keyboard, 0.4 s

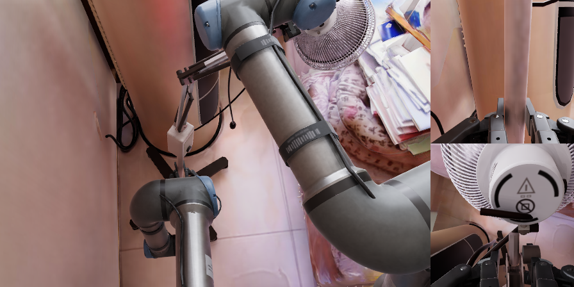R 160 830 603, 23 97 8, 35 0 -94, 31. L -128 1477 495, -23 8 97, 97 8 22, 23. Camera 1867, 0 93 36, 100 0 0

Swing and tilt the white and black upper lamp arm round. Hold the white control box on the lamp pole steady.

R> d8 f10 s17 k1 e4 j2 x31 L> x23
